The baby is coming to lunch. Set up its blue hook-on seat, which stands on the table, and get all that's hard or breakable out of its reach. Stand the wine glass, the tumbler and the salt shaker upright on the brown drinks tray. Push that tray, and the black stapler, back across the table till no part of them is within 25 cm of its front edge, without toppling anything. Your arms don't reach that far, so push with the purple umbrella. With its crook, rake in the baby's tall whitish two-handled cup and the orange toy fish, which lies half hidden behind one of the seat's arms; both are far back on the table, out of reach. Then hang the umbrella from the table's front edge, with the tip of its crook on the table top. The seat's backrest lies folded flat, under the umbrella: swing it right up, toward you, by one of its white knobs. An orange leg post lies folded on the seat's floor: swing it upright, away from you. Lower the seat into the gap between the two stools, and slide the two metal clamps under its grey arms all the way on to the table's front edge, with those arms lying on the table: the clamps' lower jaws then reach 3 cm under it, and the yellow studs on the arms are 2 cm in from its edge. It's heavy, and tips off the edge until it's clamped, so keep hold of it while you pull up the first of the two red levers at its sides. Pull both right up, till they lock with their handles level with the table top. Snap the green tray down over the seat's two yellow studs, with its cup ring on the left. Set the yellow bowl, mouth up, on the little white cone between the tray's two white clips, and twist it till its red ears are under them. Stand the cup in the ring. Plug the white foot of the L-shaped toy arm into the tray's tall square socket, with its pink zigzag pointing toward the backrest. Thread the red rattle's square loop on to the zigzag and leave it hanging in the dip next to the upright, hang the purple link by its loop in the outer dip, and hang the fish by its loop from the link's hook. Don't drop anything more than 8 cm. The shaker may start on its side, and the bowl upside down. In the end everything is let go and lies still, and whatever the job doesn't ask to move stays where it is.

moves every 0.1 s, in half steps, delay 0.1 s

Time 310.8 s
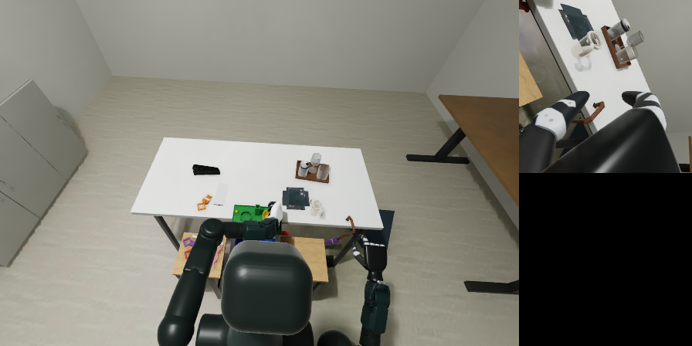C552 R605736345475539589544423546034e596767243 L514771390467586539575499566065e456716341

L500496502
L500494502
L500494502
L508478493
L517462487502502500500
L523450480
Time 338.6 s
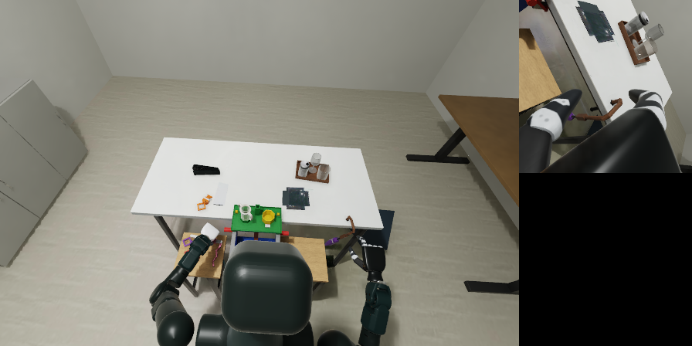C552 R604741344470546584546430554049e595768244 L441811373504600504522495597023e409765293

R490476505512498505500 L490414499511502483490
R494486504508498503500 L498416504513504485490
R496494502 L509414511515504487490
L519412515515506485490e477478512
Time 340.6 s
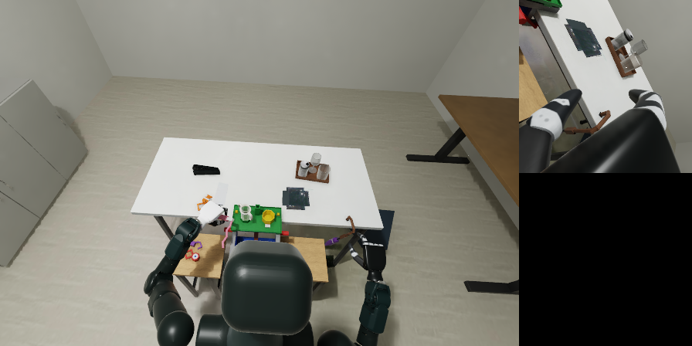C552 R603736345468537587548427549049e594769245 L462757379552583519527463589023e405756304

L529442516507504488490
L531442514505506486490
L541436515503510482490
L547424521503510478490
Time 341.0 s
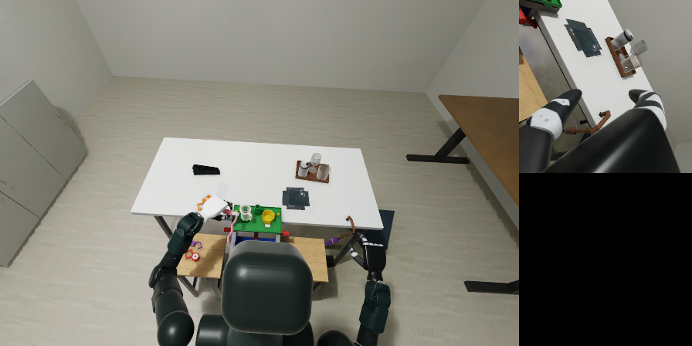C552 R603736345468537587548427549049e594769245 L469748381561577517526460588023e408754309

L533440514505508486490
L535442514503508486490
L543436515499512480490
L551426517498514476490
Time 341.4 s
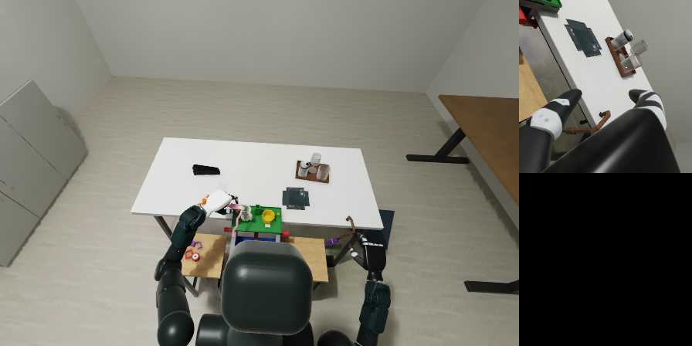C552 R603736345468537587548427549049e594769245 L477739384571570512526458587023e413751316

L551424519494514476490
L555426518490516475490
L543438515495512480490
L541444515491512481490
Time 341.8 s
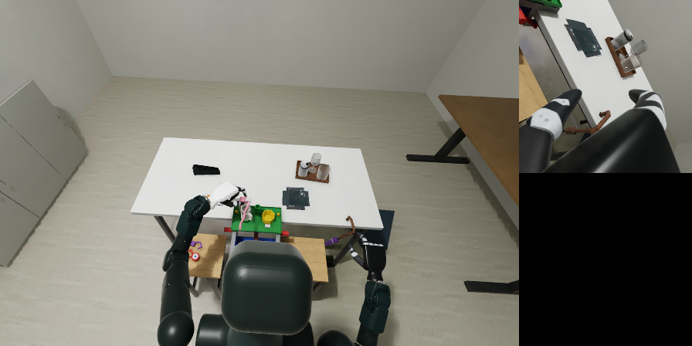C552 R603736345468537587548427549049e594769245 L486729387582557500527461588023e420746323

L545446515482516477490
L531458512491512485490
L529462510491510485490
L531462510481514479490
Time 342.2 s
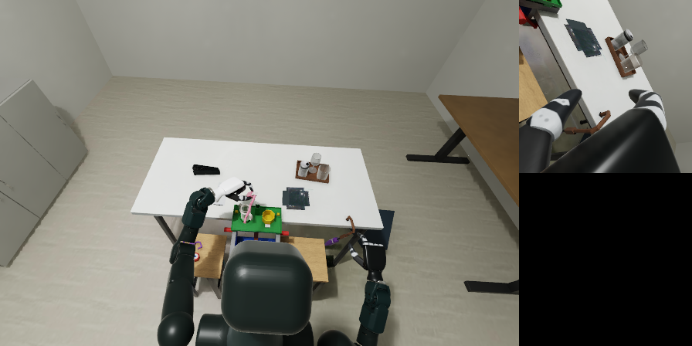C552 R603736345468537587548427549049e594769245 L493723390588546487530468590023e426742328

L523470509487510485490
L521474509487508485490
L522476507479512479490
L521486509473512480490
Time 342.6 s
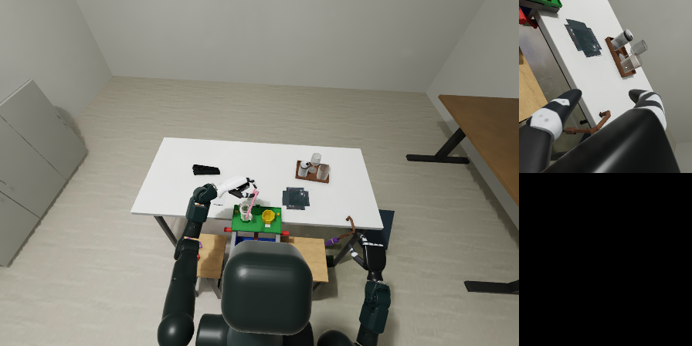C552 R603736345468537587548427549049e594769245 L497720391591532475533477592023e431739331

L519490511473512480490
L511494509477510481490
L505498508481506483490
L502498504483504485490
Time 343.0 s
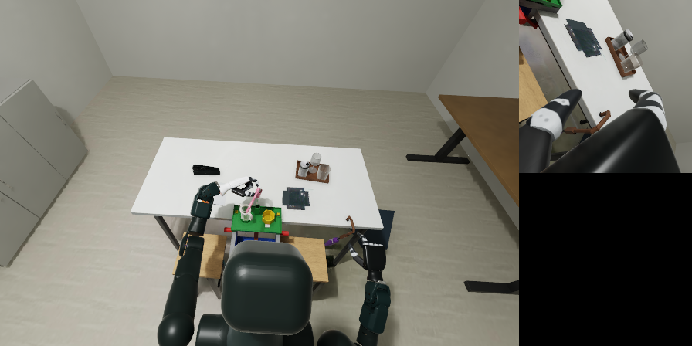C552 R603736345468537587548427549049e594769245 L500722393592514464537491593023e435736333

L502494502489504491490
L500494502491504493490
L498492504489504491490
L500490502493502492490
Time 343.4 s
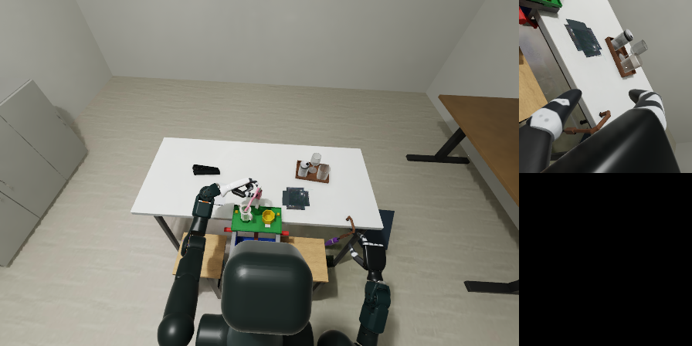C552 R603736345468537587548427549049e594769245 L500724394592504461539499592023e437736334

L500488502
L500484500e492492503
L500482500
L500488500
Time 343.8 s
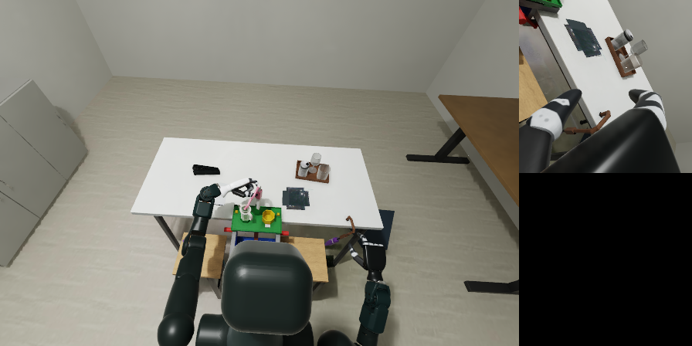C552 R603736345468537587548427549049e594769245 L501724394592500461539501592023e437736334

L498484500
L498488500
L500492500
L500496500
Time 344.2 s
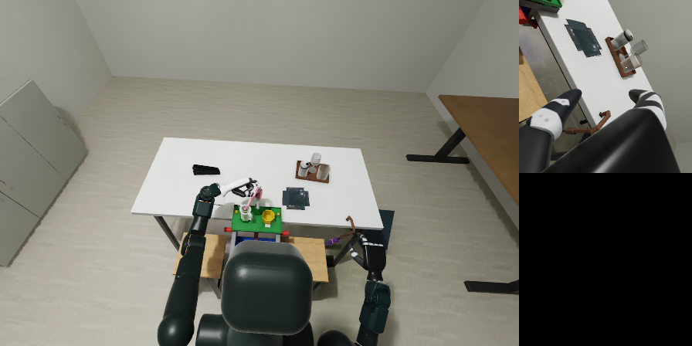C552 R603736345468537587548427549049e594769245 L500723394592501461539500592023e437736334

hold
hold
hold
hold
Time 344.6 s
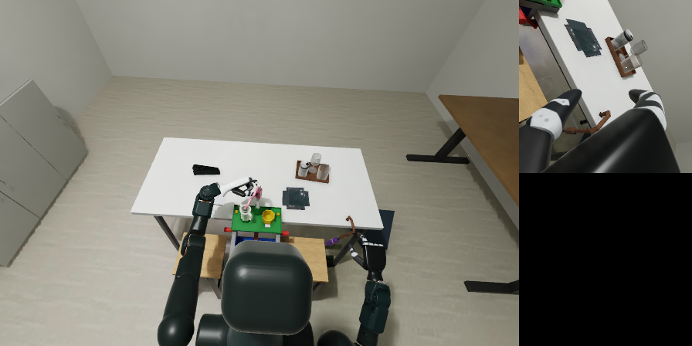C552 R603736345468537587548427549049e594769245 L500723394592501461539500592023e436736334

hold
L498504502502490500490
L498510502502478502490
L496514500502468502490
L494520498502462500490
L496518494504464500490
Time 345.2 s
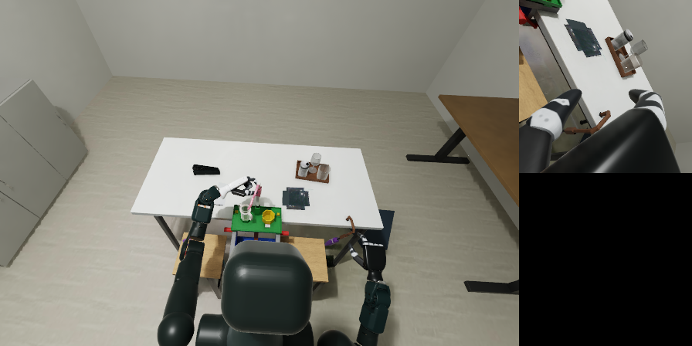C552 R603736345468537587548427549049e594769245 L500722396597503478522497597023e435743330

L497514492504466500490
L500516496502476500490
L502516498502488500490
L502514502
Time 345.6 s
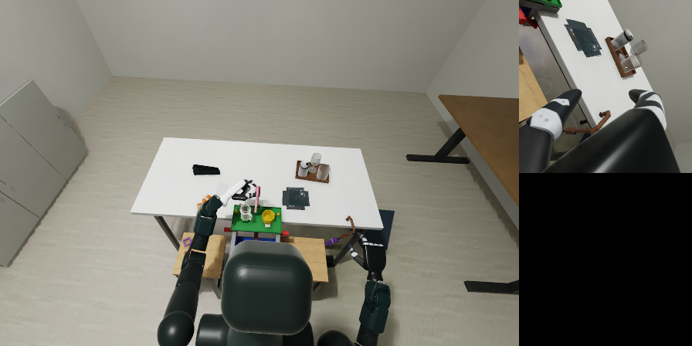C552 R603736345468537587548427549049e594769245 L499724396600503498502494600023e436752323

L502508500e512508495
L502504500e512506497
hold
hold
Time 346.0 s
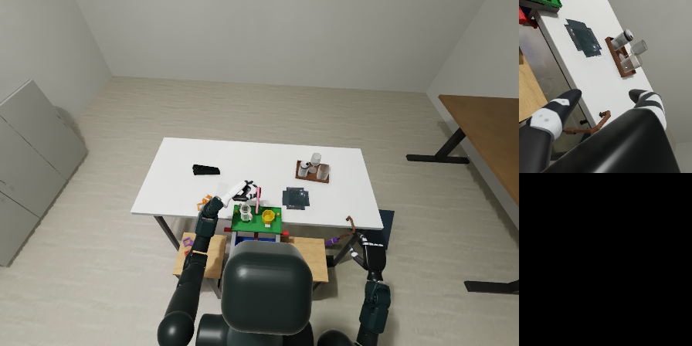C552 R603736345468537587548427549049e594769245 L500725396600504499501494600023e438753322

L498504500
hold
hold
hold
hold
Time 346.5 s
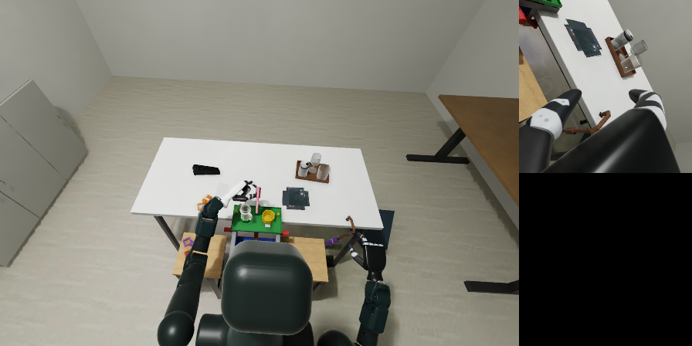C552 R603736345468537587548427549049e594769245 L500725396600504499501494600023e438753322

hold
L500502504
L501506508500500498490
L501510510
L499514510
L498516506
L498516504
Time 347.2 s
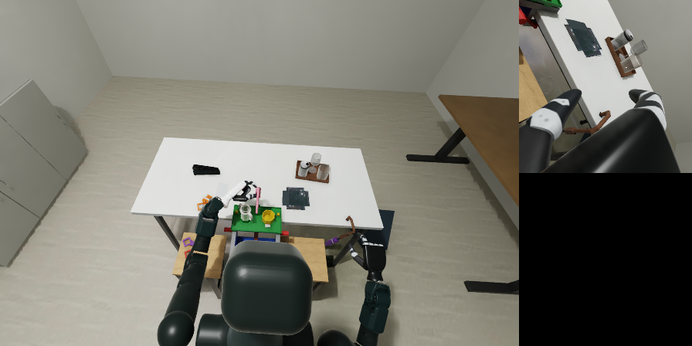C552 R603736345468537587548427549049e594769245 L500727397600503499501494600023e438754322

L498518502e516508493
L498520502e516510493
L498520502
L496518502
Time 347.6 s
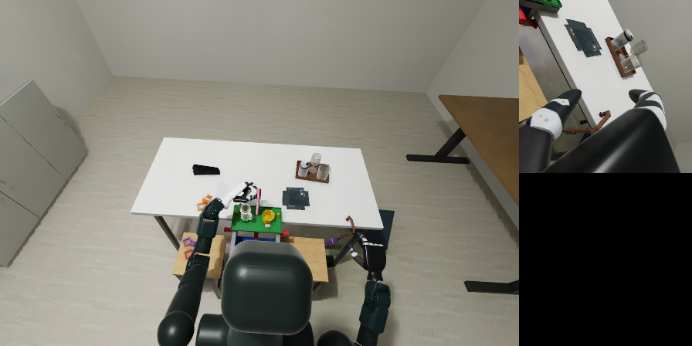C552 R603736345468537587548427549049e594769245 L500729397600503498502494600023e440755321

L496508504
L498502504
L498502504
L498502502
L498500502
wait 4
L498508502
L498516502
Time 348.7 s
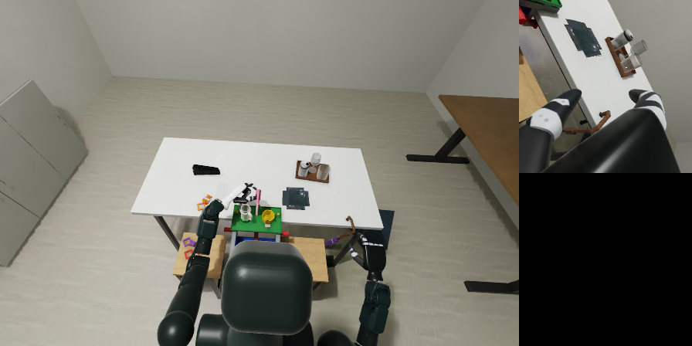C552 R603736345468537587548427549049e594769245 L500731397600503499501494600023e440756320

L498520502
L498514502
L500512500
L500514500
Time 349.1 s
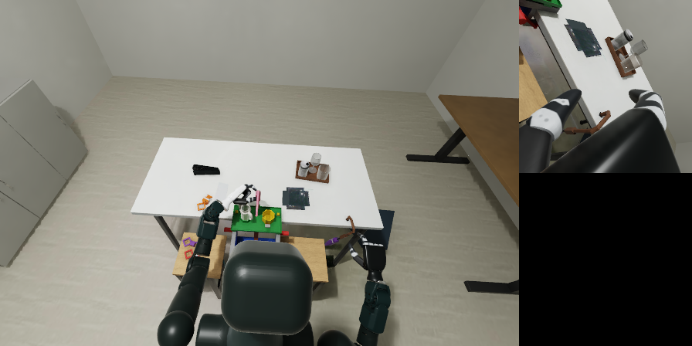C552 R603736345468537587548427549049e594769245 L500734397600502499501494600023e440756319

L500516500
L500516500
L500508500
L500508500
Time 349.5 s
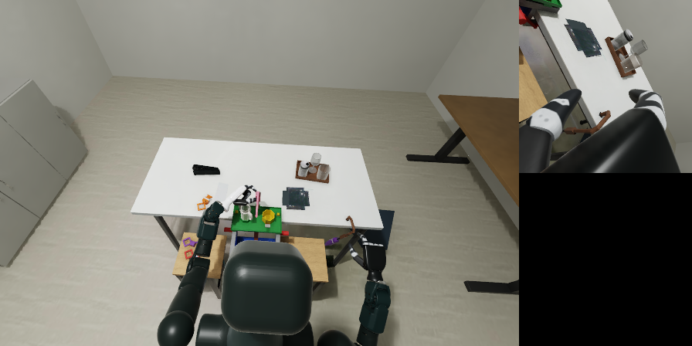C552 R603736345468537587548427549049e594769245 L500735397600502499501494600023e440757318

L500508502
L500508502
L500508502
L500508500
L500508500
L500506500
L500506500
L500506500
L500504500
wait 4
L500502500498500500521
